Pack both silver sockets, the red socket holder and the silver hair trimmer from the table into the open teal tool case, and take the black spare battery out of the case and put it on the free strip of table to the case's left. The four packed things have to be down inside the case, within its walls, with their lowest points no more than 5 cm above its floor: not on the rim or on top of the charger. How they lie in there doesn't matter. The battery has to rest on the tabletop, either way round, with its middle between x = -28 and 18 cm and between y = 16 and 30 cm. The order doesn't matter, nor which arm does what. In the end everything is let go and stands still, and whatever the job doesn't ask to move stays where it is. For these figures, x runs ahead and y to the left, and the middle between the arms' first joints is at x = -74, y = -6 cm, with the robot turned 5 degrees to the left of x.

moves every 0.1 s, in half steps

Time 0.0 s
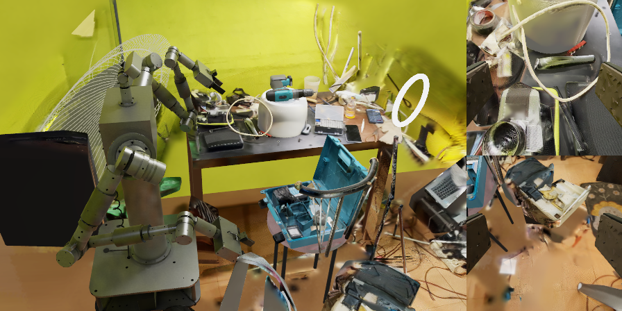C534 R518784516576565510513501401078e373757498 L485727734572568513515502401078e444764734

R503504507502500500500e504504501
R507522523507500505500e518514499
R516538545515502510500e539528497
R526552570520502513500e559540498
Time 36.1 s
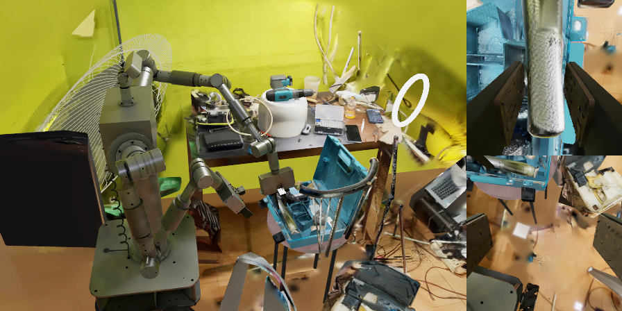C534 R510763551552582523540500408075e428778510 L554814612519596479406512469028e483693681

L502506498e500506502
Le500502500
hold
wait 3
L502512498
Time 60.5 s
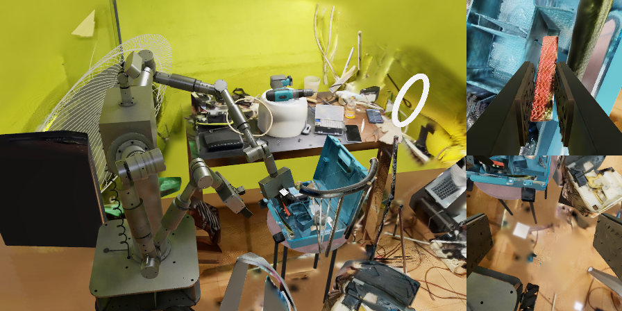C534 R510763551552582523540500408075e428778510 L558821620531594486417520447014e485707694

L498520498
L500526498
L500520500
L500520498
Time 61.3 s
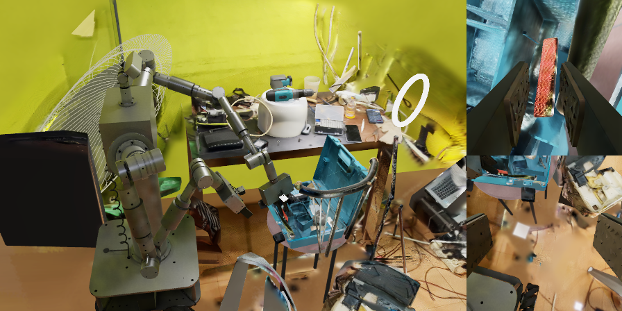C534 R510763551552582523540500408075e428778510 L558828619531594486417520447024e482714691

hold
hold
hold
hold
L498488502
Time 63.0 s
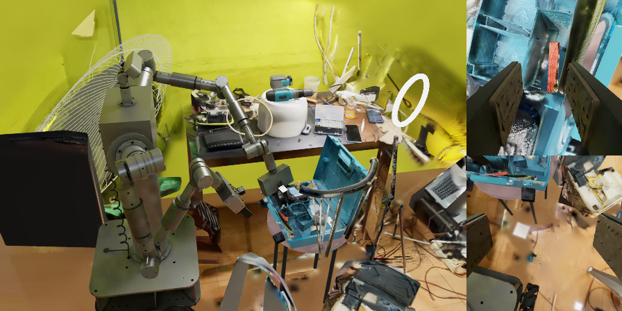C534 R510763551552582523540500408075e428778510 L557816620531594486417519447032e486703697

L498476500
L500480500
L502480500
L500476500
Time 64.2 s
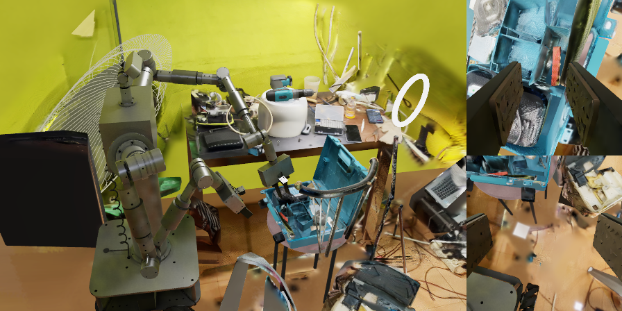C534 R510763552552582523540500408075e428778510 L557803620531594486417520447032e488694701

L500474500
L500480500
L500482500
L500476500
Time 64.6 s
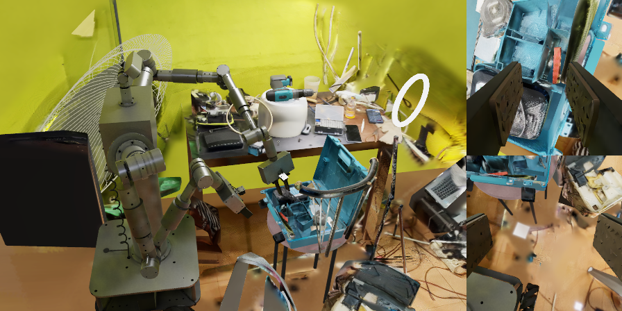C534 R510763552552582523540500408075e428778510 L557799621531594486417520447032e488692702

L500482500
L500494500
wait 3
L500498500e500498500
L499498504500494500500e500492500
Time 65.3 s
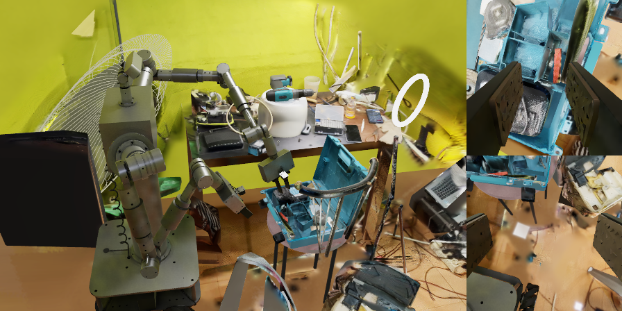C534 R510763552552582523540500408075e428778510 L557797620531594486418519446032e488690702

L498496512500488502500e500482500
L499492518500482502500e500472500
L501488524498476502500e500466500
L499486532498472502500e498458500
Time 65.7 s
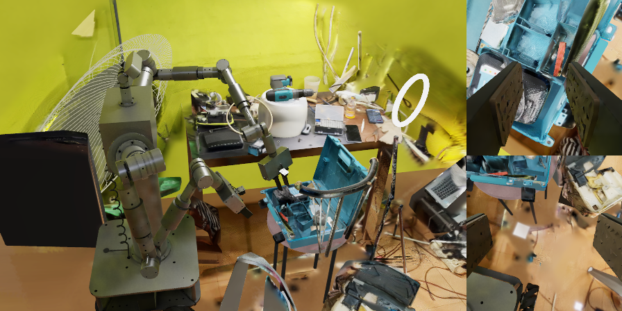C534 R510763552552582523540500408075e428778510 L556795625531594490427517434032e488684702

L502484543500468500500e498454500
L503482549500462500500e496450497
L502480557498456502500e494446497
L505476565498454500500e492442499
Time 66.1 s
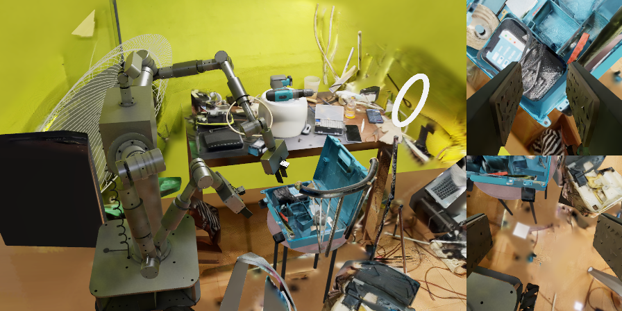C534 R510763552552582523540500408075e428778510 L556792637532595499451516414032e487673701

L506474572496450497500e490440501
L505472577497448495500e486440500
L506470586497446495500e484440500
L506468588495444495500e484442500
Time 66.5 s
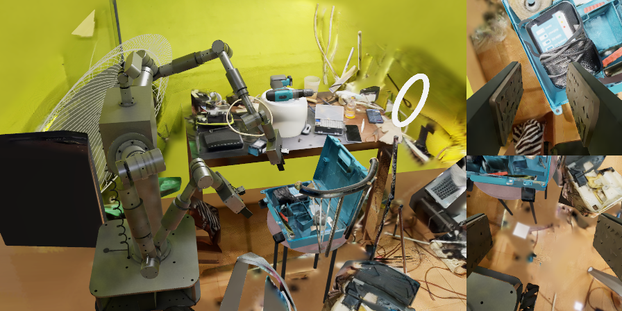C534 R510763552552582523540500408075e428778510 L556787654532594510491514401032e484661701

L506464588495442493500e482444501
L502462585495444491500e482448501
L500464583495446491500e479450503
L499466581495448491500e480456501
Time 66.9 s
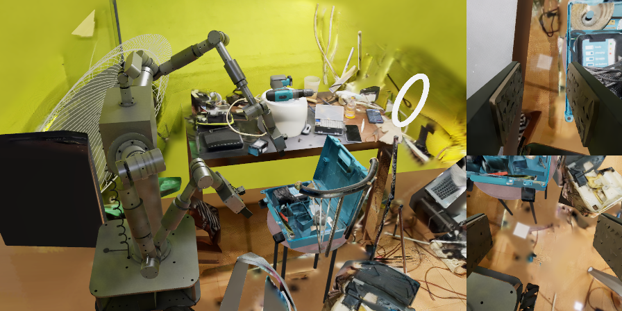C534 R510763552552582523540500408075e428778510 L556780673531593520534509406032e481650702

L496466574493452491500e481458503
L495468564493456491500e481464503
L496472554495462491500e486470502
L496478544497470493500e488478502
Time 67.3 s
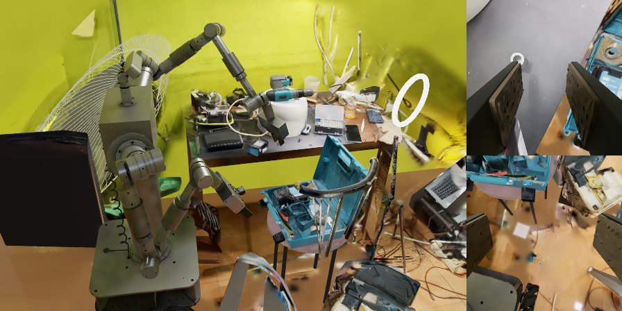C534 R510763552552582523540500408075e428778510 L555774686529592526562503422032e477643703

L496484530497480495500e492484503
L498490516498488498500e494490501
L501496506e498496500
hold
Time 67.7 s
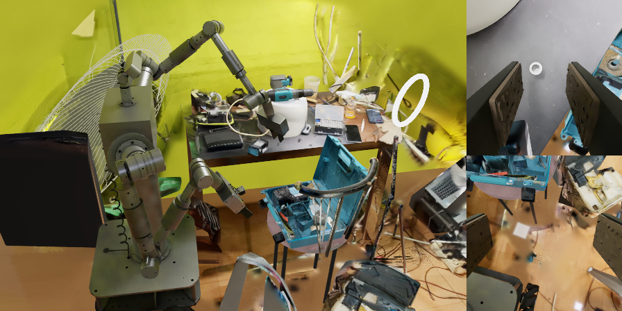C534 R510763552552582523540500408075e428778510 L554773689528592528568501427032e476641703

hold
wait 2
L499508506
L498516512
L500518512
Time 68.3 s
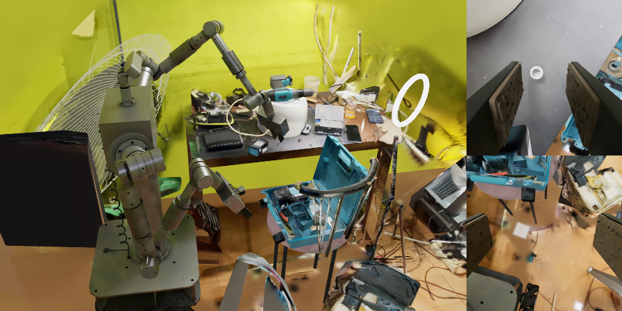C534 R510763552552582523540500408075e428778510 L555774690529592528568500427032e476642703

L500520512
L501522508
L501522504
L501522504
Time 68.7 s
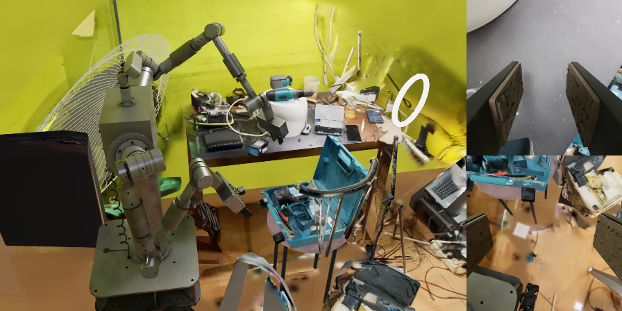C534 R510763552552582523540500408075e428778510 L554779692528592528568501427032e478644703

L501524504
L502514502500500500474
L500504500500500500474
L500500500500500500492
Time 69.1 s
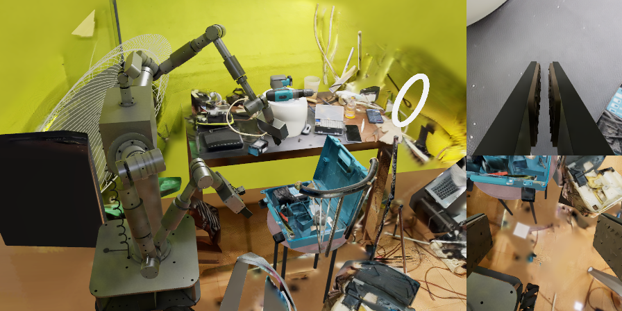C534 R510763552552582523540500408075e428778510 L555781692528592528568501427005e478646702

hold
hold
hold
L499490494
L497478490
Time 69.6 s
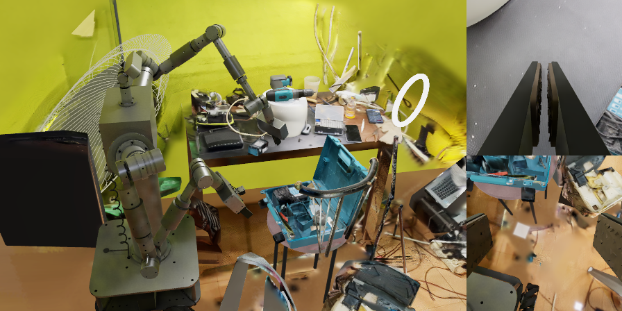C534 R510763552552582523540500408075e428778510 L554780692528592528569501427004e478645702

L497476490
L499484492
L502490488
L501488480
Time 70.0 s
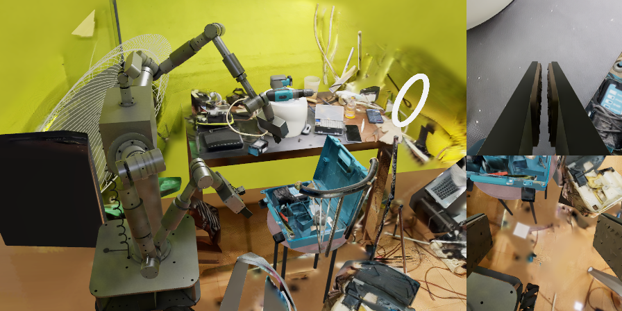C534 R510763552552582523540500408075e428778510 L554777690528592528569501427004e477644702

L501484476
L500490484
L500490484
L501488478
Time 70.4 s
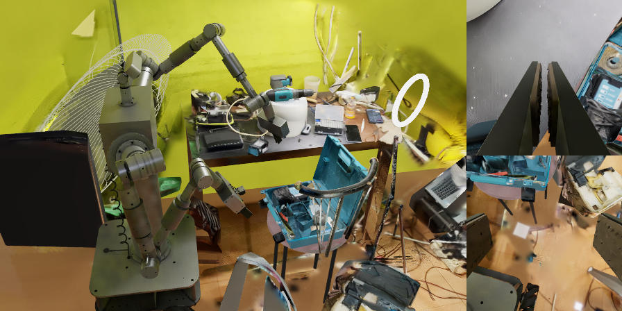C534 R510763552552582523540500408075e428778510 L555774686528592528569501427004e477643700

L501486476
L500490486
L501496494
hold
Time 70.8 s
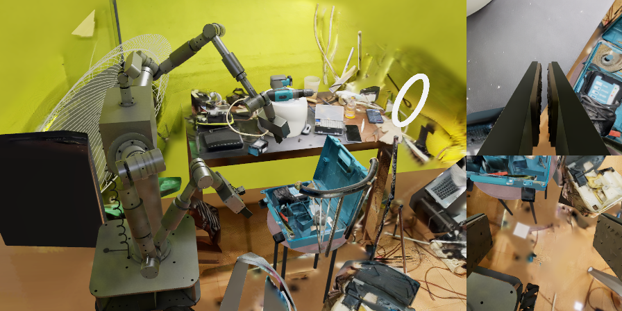C534 R510763552552582523540500408075e428778510 L555772683528592528569501427004e476643699

hold
hold
L498490500500500500508
L494480497500500500508
L495476495500500500511
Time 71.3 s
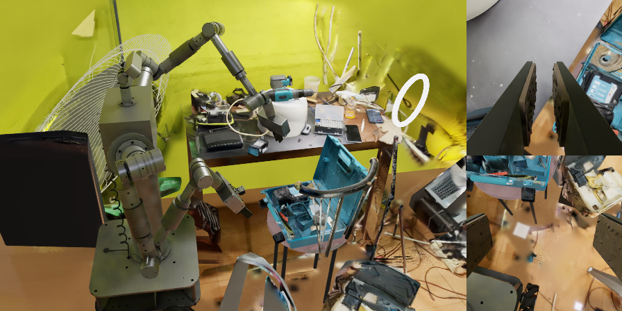C534 R510763552552582523540500408075e428778510 L554770682529592528569501427014e475641699

L495476495500500500509
L494478497500500500510
L494476497500500500508
L496486497
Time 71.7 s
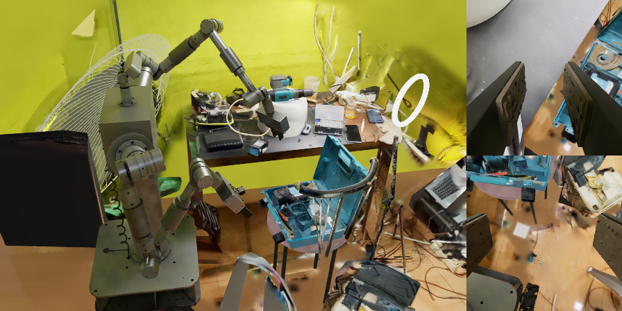C534 R510763552552582523540500408075e428778510 L553765682529592528569501427027e474638700

L500496498
hold
hold
L500500500500502500500e498496502
L500502500500510500500e494492497
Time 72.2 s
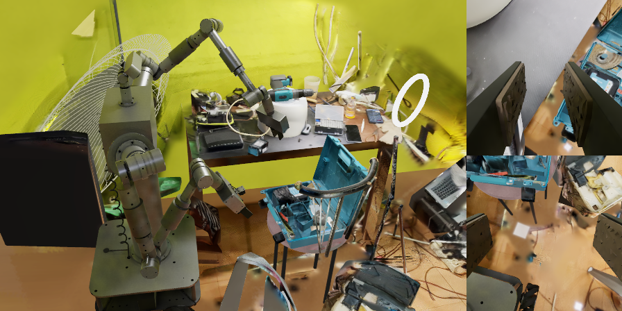C534 R510763552552582523540500408075e428778510 L553765681529592527567501426027e473637700

L498502498500518500500e487484492
L499500496500524498500e482478485
L498500498500532498500e476472482
L496496501502536498500e473468480
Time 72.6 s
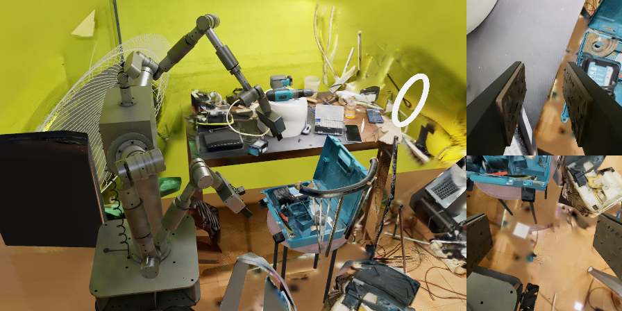C534 R510763552552582523540500408075e428778510 L552766681534592521550501413027e469633697

L493492503503538496500e467466477
L493488505501542494500e463462477
L491480509501544492500e459460476
L490472513504542488500e455460475
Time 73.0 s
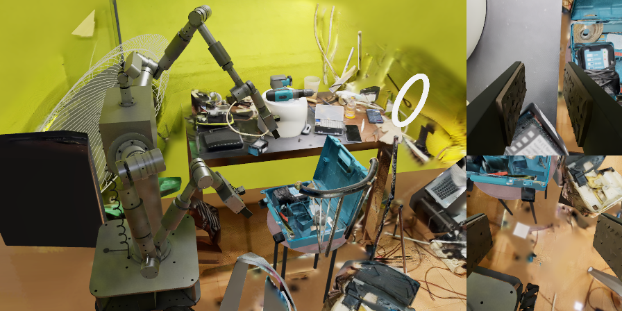C534 R510763552552582523540500408075e428778510 L550763683544590510520501402027e461625692

L488466514502540486500e453462477
L483458518502540486500e450462479
L484450516503538482500e448464479
L485444518503532478500e448468479
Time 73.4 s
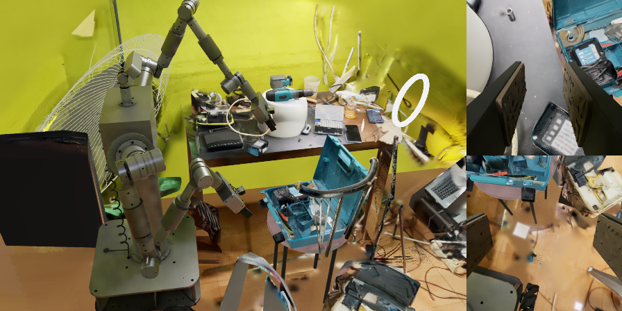C534 R510763552552582523540500408075e428778510 L547754687555583497490502400027e451618688

L483442518505530478500e450472481
L486438514503526478500e454474485
L486442512503522478500e459478488
L486446510503518480500e463482491
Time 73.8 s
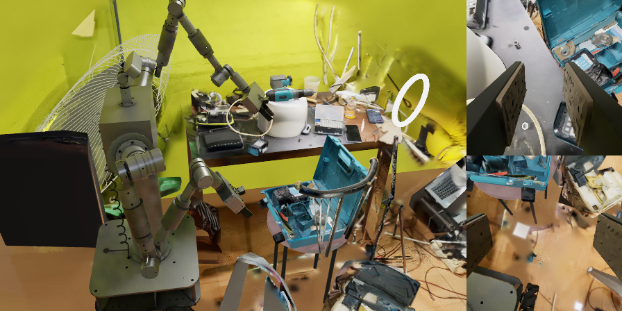C534 R510763552552582523540500408075e428778510 L544742690566574487473508404027e442613684

L489454508502512484500e469486494
L491466505504508488500e477490495
L495480503501506492500e488494496
L500492502e496498499
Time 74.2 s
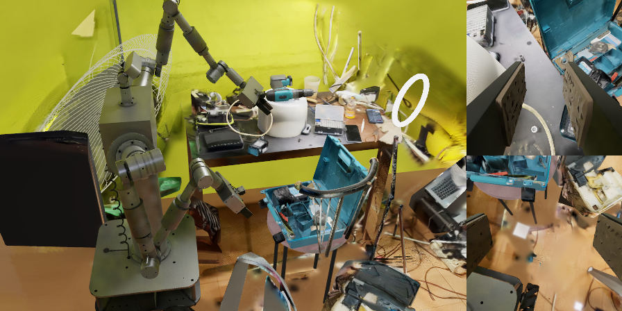C534 R510763552552582523540500408075e428778510 L542736691571569484468512406027e438611683

hold
hold
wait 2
L500510502e510504501
L498540512498506502500e541518512
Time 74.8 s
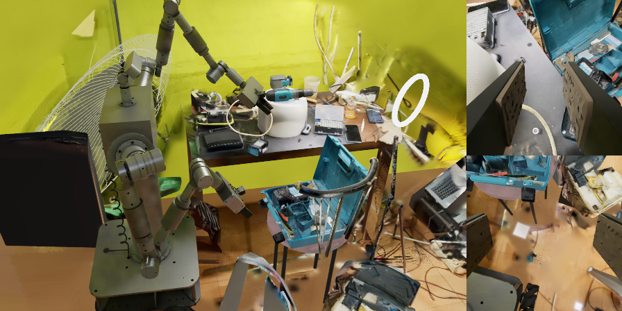C534 R510763552552582523540500408075e428778510 L543737691571568483466512407027e441612684

L492578525495512505500e581536530
L484606538493514507500e605554543
L473620549491512507500e615570555
L460622557489510507500e611582560
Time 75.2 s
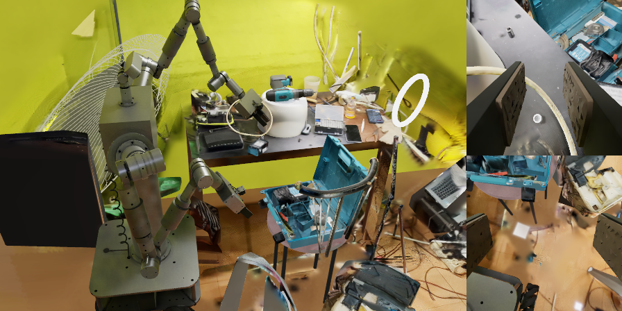C534 R510763552552582523540500408075e428778510 L539759699566569472457505410027e460623693

L454608554489508505500e595582560
L457582544493506503500e568568550
L467552532e540546532
L486520514e516518512
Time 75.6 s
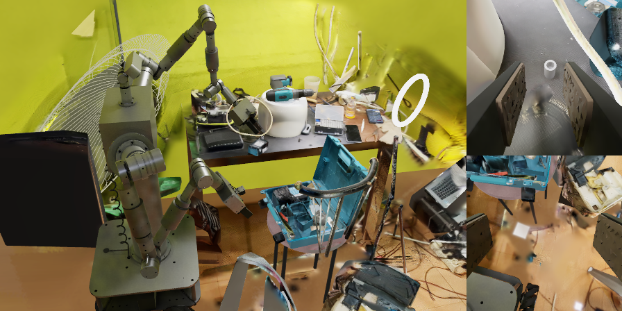C534 R510763552552582523540500408075e428778510 L531773708564570467454501411027e473635702

L497504504
hold
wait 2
L505508495
L510514489
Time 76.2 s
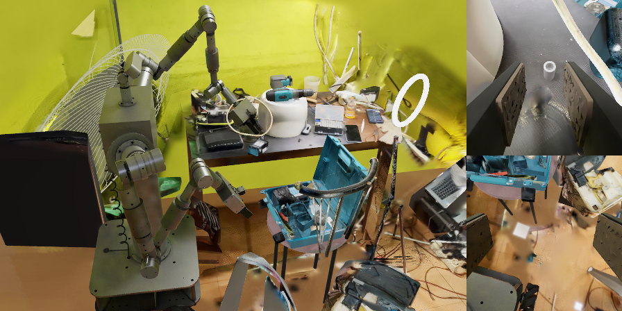C534 R510763552552582523540500408075e428778510 L532774707564569467454501411027e474636701

L510518489
L512518490
L511516492
L513516492
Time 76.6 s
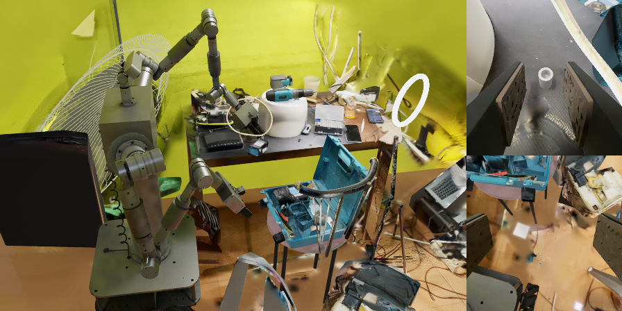C534 R510763552552582523540500408075e428778510 L535777705564569467453501412027e476640700

L513518492
L513518494
L507510497498500500479
L502502500498500500479
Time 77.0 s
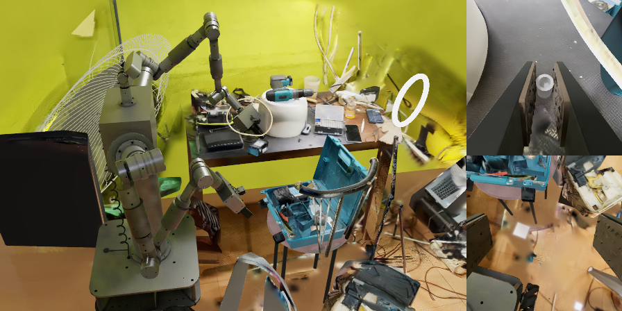C534 R510763552552582523540500408075e428778510 L537780703564569467453501412011e477642699

L500500500500500500495
hold
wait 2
L495490503
L493478505
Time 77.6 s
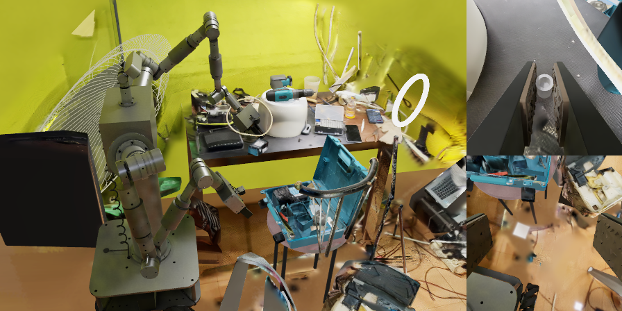C534 R510763552552582523540500408075e428778510 L536779704564569466453500412011e477642700

L492474503
L496480501
L495480503
L491476505
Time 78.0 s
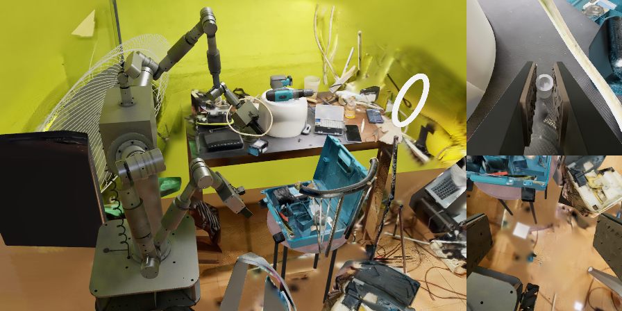C534 R510763552552582523540500408075e428778510 L535774704564569466453500412011e474637700

L491474505
L495482503
L496480501
L492476503
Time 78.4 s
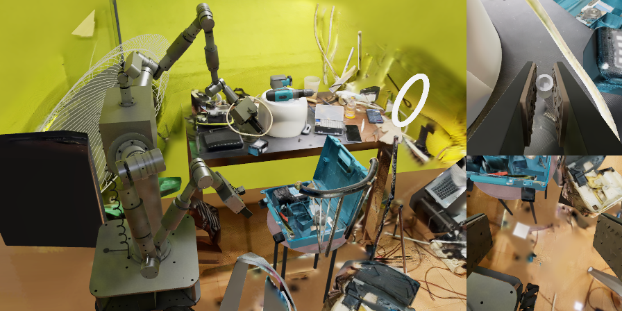C534 R510763552552582523540500408075e428778510 L533770705564569466453500412011e471633701

L491474505
L495482503
L500492500
hold
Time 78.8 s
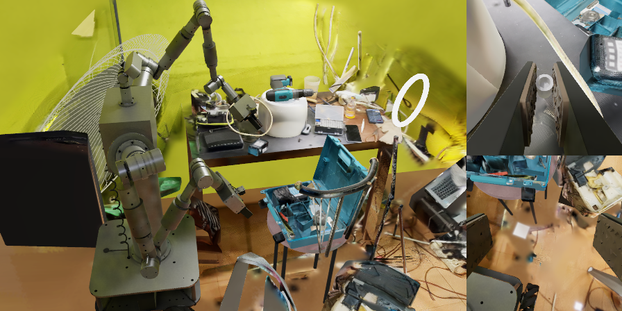C534 R510763552552582523540500408075e428778510 L532767706564569466453500412011e469629702

hold
hold
L509488467498506502490e491490495
L529458379493522503490e464466481
L541420294493540503490e436444467
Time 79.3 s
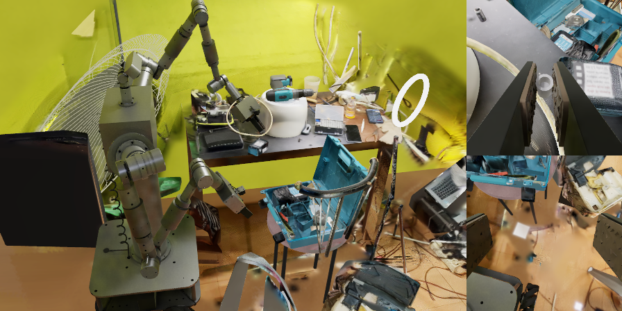C534 R510763552552582523540500408075e428778510 L536761689558569458444496417011e464625699

L534390262500546500490e418436462
L520384285505540495490e418444468
L510412358505526491490e440462479
L500462441503510494490e475484492
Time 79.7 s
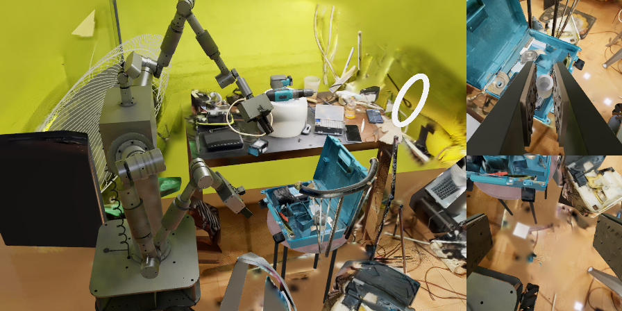C534 R510763552552582523540500408075e428778510 L540741651549568446426500433011e450615694

L499494490
hold
hold
hold
L502506498502500500490e502502498
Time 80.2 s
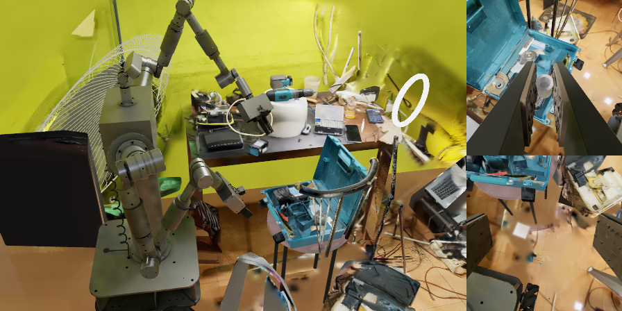C534 R510763552552582523540500408075e428778510 L540741651549569446426500433011e450615693

L510524497505498505490e513512494
L519548495511496510490e528526488
L528574490515494510490e543540482
L533594484516492512490e556556478
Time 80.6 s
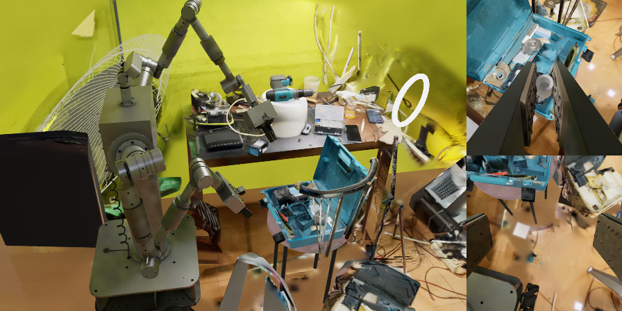C534 R510763552552582523540500408075e428778510 L545753649546576455429501430011e457622690

L538608477516490514490e562570474
L541616467516486512490e566582473
L534626456516482512490e566596475
L532630446511478510490e568610479
